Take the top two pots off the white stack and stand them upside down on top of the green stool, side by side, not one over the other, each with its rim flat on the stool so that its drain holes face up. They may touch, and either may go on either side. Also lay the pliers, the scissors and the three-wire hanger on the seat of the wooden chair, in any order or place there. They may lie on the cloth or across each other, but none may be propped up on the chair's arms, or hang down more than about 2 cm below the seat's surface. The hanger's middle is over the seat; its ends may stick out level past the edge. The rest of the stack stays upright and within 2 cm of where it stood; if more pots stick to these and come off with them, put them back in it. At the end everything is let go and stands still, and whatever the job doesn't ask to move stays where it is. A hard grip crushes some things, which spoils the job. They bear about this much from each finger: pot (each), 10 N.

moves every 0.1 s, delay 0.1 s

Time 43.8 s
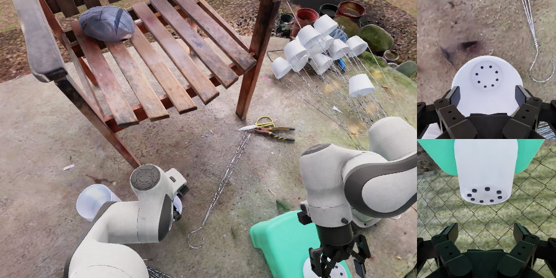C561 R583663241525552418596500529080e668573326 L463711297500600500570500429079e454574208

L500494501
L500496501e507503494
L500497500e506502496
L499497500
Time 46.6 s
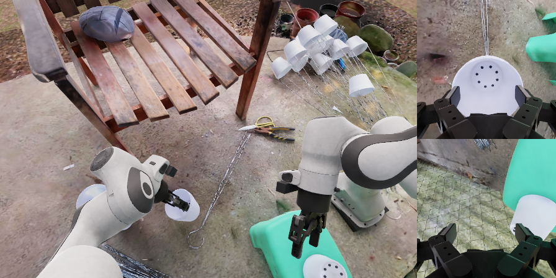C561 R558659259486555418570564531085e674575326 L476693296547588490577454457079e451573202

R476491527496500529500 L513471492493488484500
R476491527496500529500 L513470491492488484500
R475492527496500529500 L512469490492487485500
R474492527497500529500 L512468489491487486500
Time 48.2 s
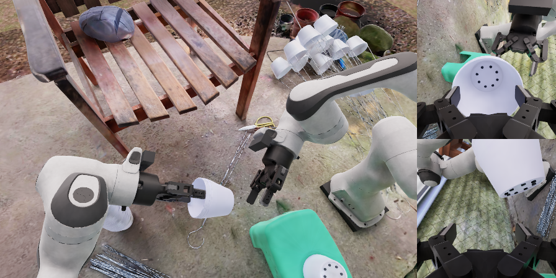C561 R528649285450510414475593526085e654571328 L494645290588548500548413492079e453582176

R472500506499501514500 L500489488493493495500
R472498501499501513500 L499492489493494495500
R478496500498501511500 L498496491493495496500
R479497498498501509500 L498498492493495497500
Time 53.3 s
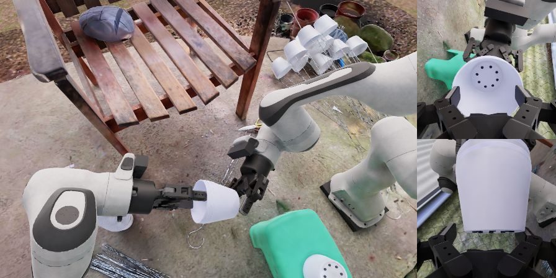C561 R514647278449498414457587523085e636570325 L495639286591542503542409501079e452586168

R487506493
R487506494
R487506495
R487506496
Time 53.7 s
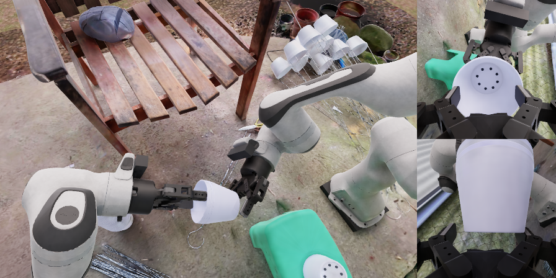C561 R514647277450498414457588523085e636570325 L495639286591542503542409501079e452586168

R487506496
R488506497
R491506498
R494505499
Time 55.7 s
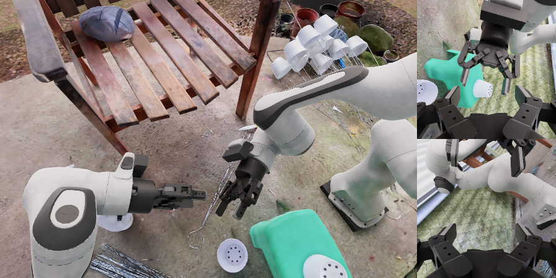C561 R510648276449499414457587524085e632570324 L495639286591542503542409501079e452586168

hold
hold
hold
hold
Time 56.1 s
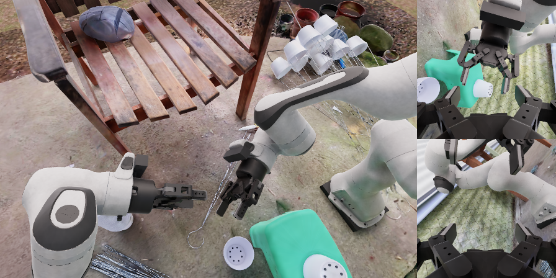C561 R511649276449499414457587524085e633570324 L495639286591542503542409501079e452586168

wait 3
Re498500500
R499500499499499499500e497500500
R499500499498499498500e497500500
R499501499497499496500e496501499
R499502500495499494500e494501499
R498503500494499491500e493501499
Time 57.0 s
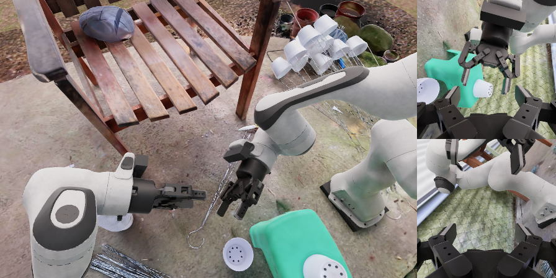C561 R511648276449498414459588523085e633570324 L495639286591542503542409501079e452586168

R497505500493499489500e491501499
R497506500492499488500e490502498
R496507500491498486500e487502498
R495508500490498485500e485502498
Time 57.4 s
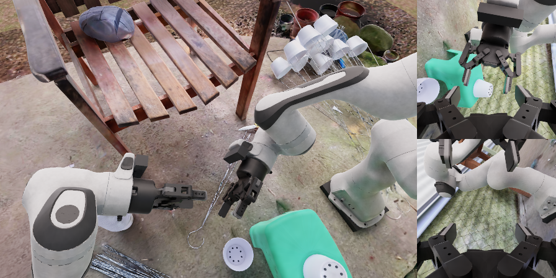C561 R511648276449498414468593516085e633570324 L495639286591542503542409502079e452586168

R494510500489498483500e483503497
R493512499488498482500e481503497
R492512500487498480500e479504497
R491513500486498479500e478504497
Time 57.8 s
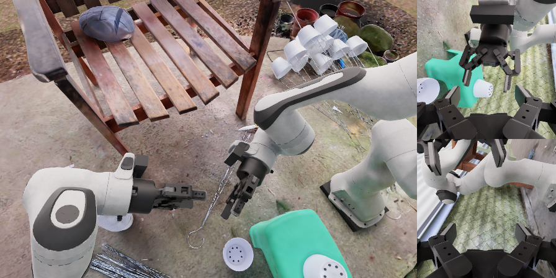C561 R512649276450496413484599505085e631571324 L495639286591542503542409501079e452586168

R490512500485498478500e477504497
R489512500485497477500e476505497
R488512500484497476500e475505497
R487512501483497475500e474506497
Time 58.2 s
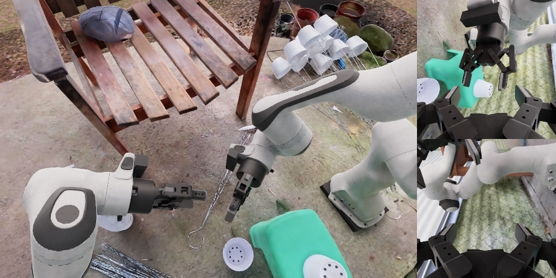C561 R512651276451495413507599490085e629571323 L495639286591542503542409501079e452586168

R486512502483497474500e473506497
R485512502482497473500e472507497
R484512502482497472500e472507497
R484513502481497471500e471508497
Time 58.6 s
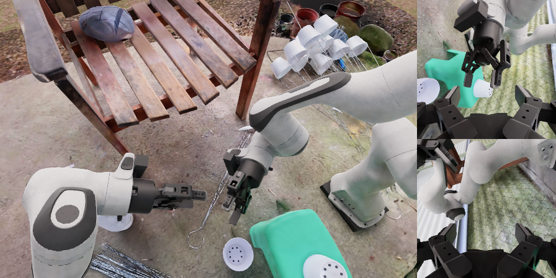C561 R512653277452493413530592476085e626572323 L495640286591542503542409501079e452586168

R484513502481496471500e470508497
R484514502480496470500e470509497
R484514502479495469500e469510498
R484515502479495468500e469510498
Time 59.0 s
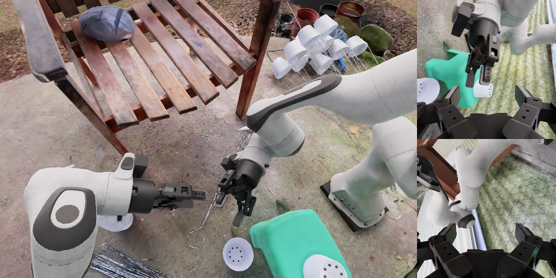C561 R511655278453489413559570459085e621573323 L495640286591542503542409501079e452586168

R484515502479495468500e469511498
R484515502479495468500e470511499
R485515501478494467500e470512499
R485515502477493467500e470512499
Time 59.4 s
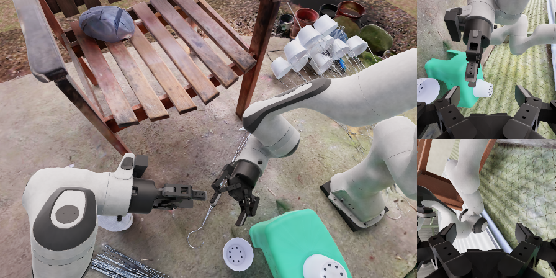C561 R510657278453486413579537451085e617574323 L495640286591542503542409501079e452586168

R485515502477493466500e469513499
R485516503477493466500e469513500
R485516503477493466500e470514500
R486515503477492466500e470514501
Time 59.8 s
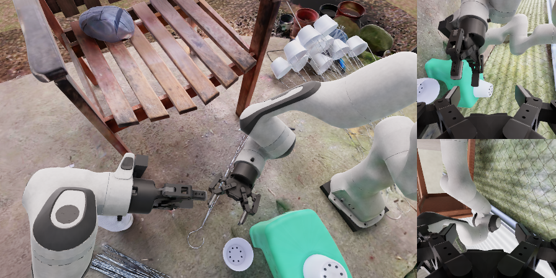C561 R509660279453482413588496453085e612576323 L495640286591542503542409501079e452586168

R486515504477492466500e471515501
R486515504477491466500e470515501
R487516504476491466500e470516501
R487516504476490466500e470517502
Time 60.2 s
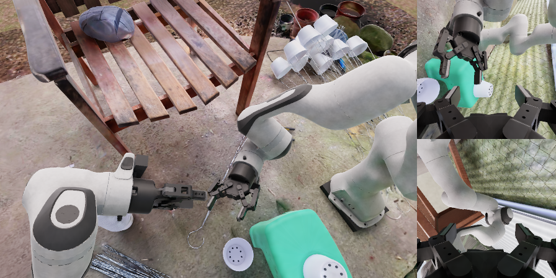C561 R509662281453478414583456466085e607578324 L495640286591542503542409501079e452586168

R487517505476490466500e470517502
R487517505476490466500e471518503
R487517505476490467500e471518503
R488516505476489467500e472518503
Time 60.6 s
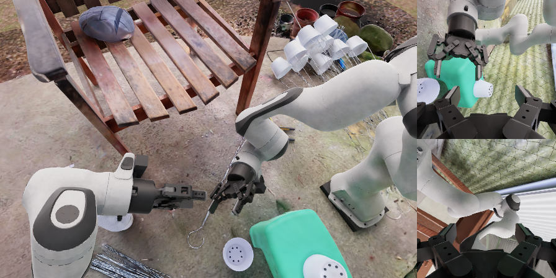C561 R508664282453474416564424488085e603581325 L495640286591542503542409501079e452586168

R488516505477489468500e472518503
R488516506477489468500e473519503
R488516506477489469500e473519503
R489516506477488469500e474519504
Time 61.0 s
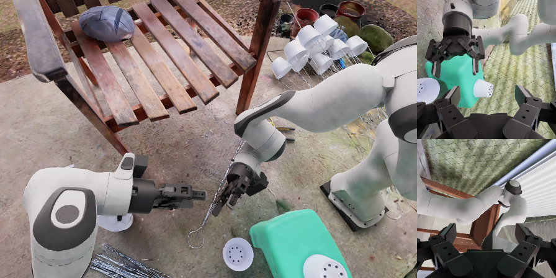C561 R508666284453470417535407514085e599584326 L495640286591542503542409501079e452586168

R489517506477488470500e474520504
R489517506477488470500e474520505
R489517506477488471500e475521505
R490516506478488472500e475521504
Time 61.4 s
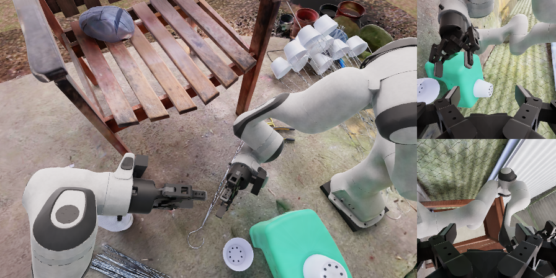C561 R508669286452466419503407537085e595586327 L495640286591542503542409501079e452586168

R490516507478487473500e476521504
R490516507478487474500e477521504
R490516507479487474500e477521505
R490516507480488475500e478520505
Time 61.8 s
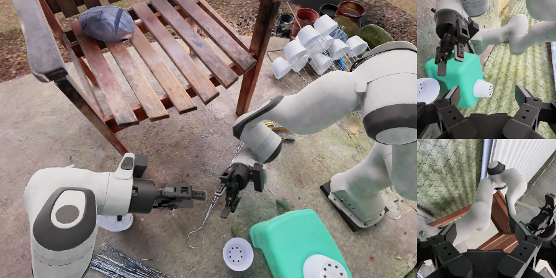C561 R508671288452462421474421555085e592589328 L495640286591542503542409501079e452586168

R491516506480488476500e479520505
R491515506481488477500e480520504
R491515506481488478500e480520504
R491515506482489480500e481520504
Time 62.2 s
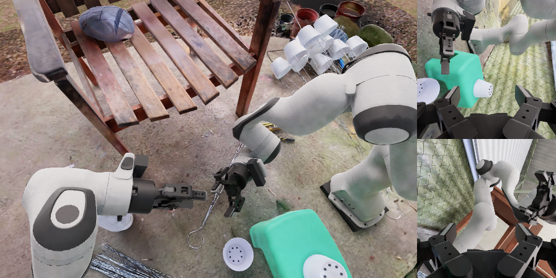C561 R508672289451459423453438563085e589592329 L495640286591542503542409501079e452586168

R492515506482489481500e481520504
R492515506483489482500e482520504
R492515506484489482500e483519504
R492514506485490483500e484518504
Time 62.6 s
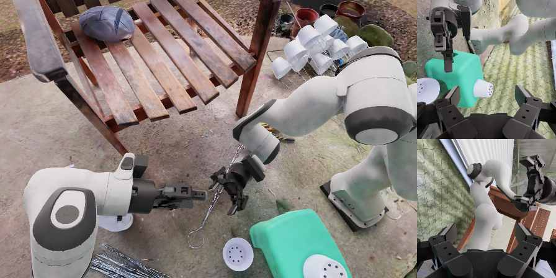C561 R508673291451455425436460566085e587594331 L495639286591542503542409501079e452586168

R492513505486491485500e485518504
R492513505487491486500e485517503
R492513504488492487500e485517503
R492513504489492488500e485517503
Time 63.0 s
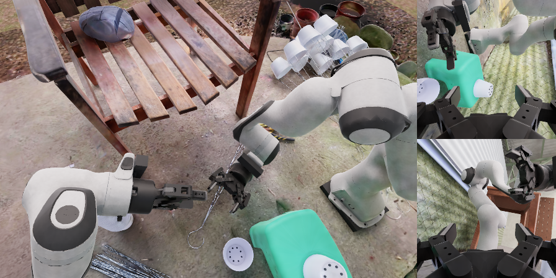C561 R508675293450453427425481563085e585596332 L495639286591542503542409501079e452586168

R492513504489493490500e486517503
R492512504490494491500e486517503
R492512503492494492500e487516502
R492512503493495494500e488515502
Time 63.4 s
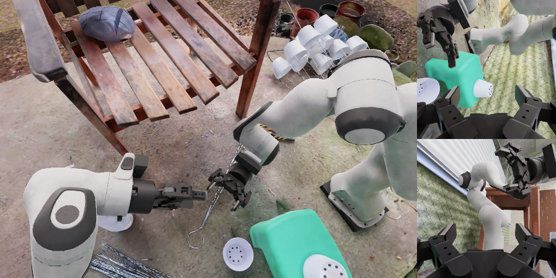C561 R508675294450451428420493560085e584597332 L495639286591542503542409501079e452586168

R492511502494496495500e488514501
R492511502496497496500e489513501
R492511501497498497500e490512501
R492510501498498498500
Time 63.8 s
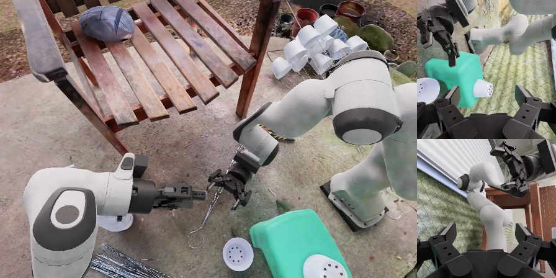C561 R508676294450451429419498559085e583598333 L495639286591542503542409501079e452586168

R492510501498498499500
R492510501498498499500
R493509501
R495507500
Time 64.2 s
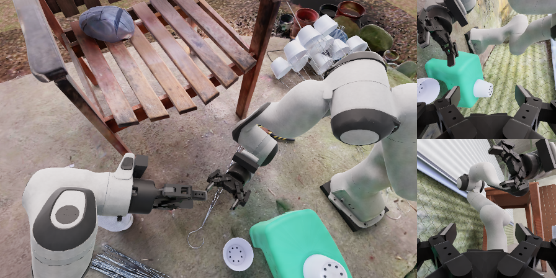C561 R507677294450451429418499558085e582600333 L495639286591542503542409501079e452586168

R498504500
hold
hold
R501497500
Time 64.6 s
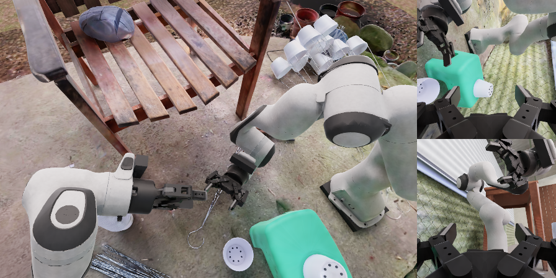C561 R506679294451450429418500557085e580602333 L495639286591542503542409501079e452586168

R501497500
R501497500
R501497500
R501497500
R501497500
R501497499
R501498499
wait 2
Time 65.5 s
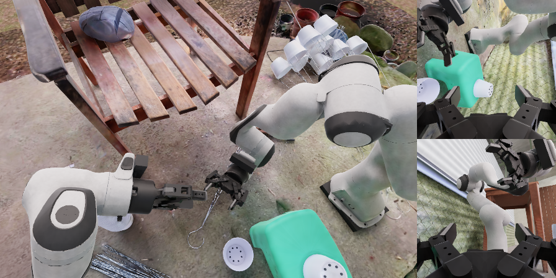C561 R506678294451449429418499557085e580602333 L495639286591542503542409501079e452586168

R502501499
R502502499
R502502499 L501502499501501501483
R501501499 L501503498501503503483
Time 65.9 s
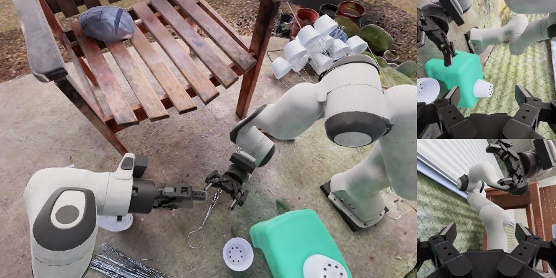C561 R506678294451449429418500557085e581601333 L495639286591542503542409501078e452586168

L502508495503506506484
L503512493506509509500
L504518490508513513500
L505521488510516516500
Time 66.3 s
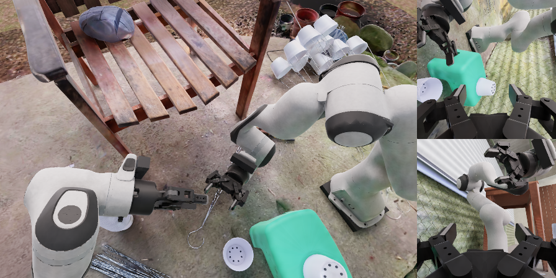C561 R506678294451450429418500557085e581601333 L495642284589546500546411495062e452586168

L506523487511519518500
L506523486511521519500
L507524486512521520500
L507523487512521520500
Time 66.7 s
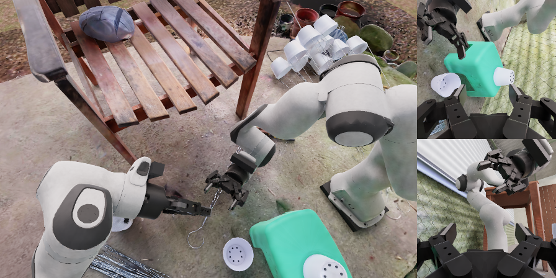C561 R506678294451450429418500557085e581601333 L496649279579560491557421477062e454586168

L507524487513522520500
L507524488513522520500
L507524489514521520500
L507524490515521520500
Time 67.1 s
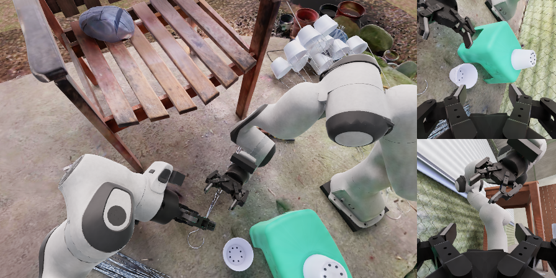C561 R506678294451450429418500557085e581601333 L498657274565574483563435458062e455587167

L506523489515521520500
L506522489515521520500
L507523489516521520500
L508523490516522520500
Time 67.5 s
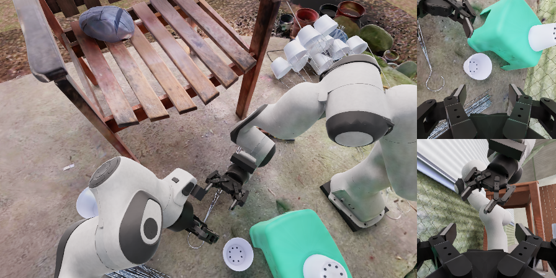C561 R506678294451450429418500557085e581601333 L500664270547586481563452439062e455590164

L515528490516522520500
L520531490516522520500
L517522494512517514500
L521522495511515512500
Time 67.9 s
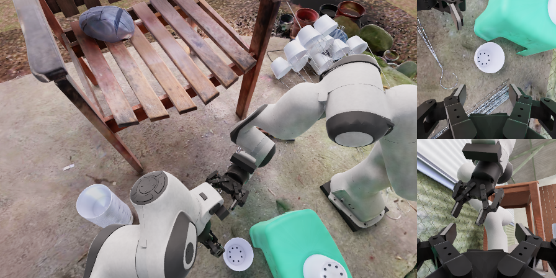C561 R506678294451450429418500557085e581601333 L504674265528595485557470424062e456593161

L524522496511515511500
L527525496511515512500
L533528494510515512500
L537530493509515511500
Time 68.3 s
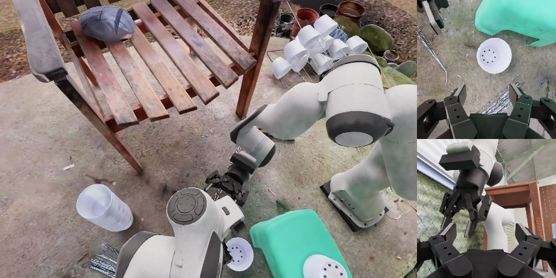C561 R506678294451450429418500557085e581601333 L509683263516598490551483416062e458595159

L540531493508514509500
L534522496505511506500
L534523497504509504500
L534523498503508503500
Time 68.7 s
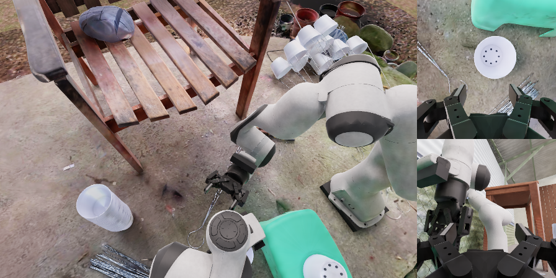C561 R506678294451450429418500557085e581601333 L514692261505600496543494410062e461597159

L534525497502507502500
L533520496501506501500
L531516496501505499500
L530512496500504498500
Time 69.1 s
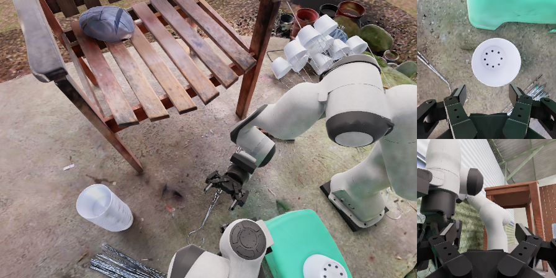C561 R506678294451450429418500557085e581601333 L518700261498600500538500407062e466598161

L528511495500504497500
L527510494500503497500
L527508494500503496500
L526505494500503496500
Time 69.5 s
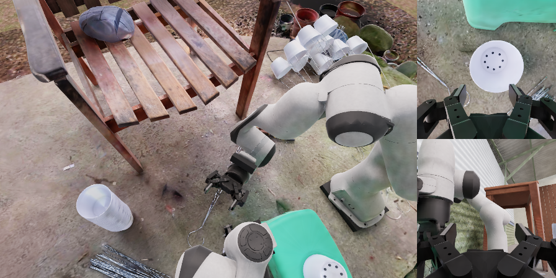C561 R506678294451450429418500557085e581601333 L519704261496600500536502407062e468599162

L526504494499502495500
L525504495499502495500
L524505495499502495500
L524504495499502495500
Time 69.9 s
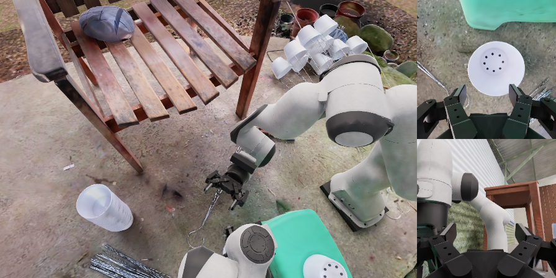C561 R506678294451450429418500557085e581601333 L519707261495600501536503407062e470599163

L524501494499502494500
L524498494499502494500
L524497494499503494500
L524497494499503494500
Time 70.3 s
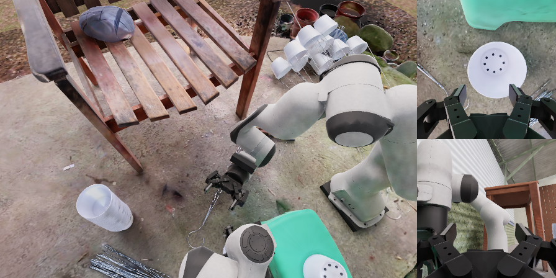C561 R506678294451450429418500557085e581601333 L520708261495600501536502407062e470599164

L523497494499503494500
L520497494499502495500
L513498495498502497500
L507499496
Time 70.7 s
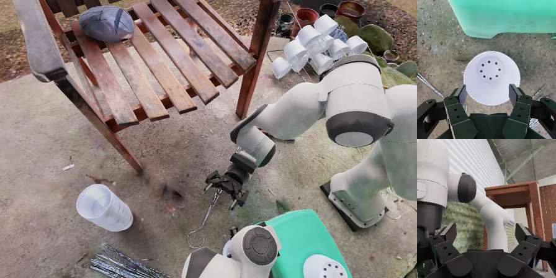C561 R506678294451450429418500557085e581601333 L525707260500600500534501406062e470597165

L502500498
hold
L497501502
L497501503
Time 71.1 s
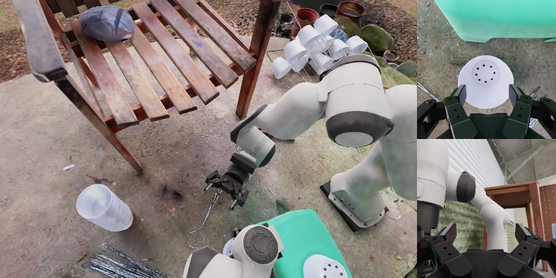C561 R506678294451450429418500557085e581601333 L526707259501600499534498406062e469596167

L497501503
L497500503
L497500502
L498499502
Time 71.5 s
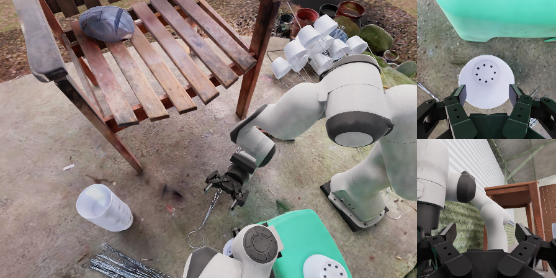C561 R506678294450450429418500557085e581601333 L526707259501600499534499406062e469596167

L498499502
L498499502
L498499502
L498499502
L498499502
L498499501
L498499501
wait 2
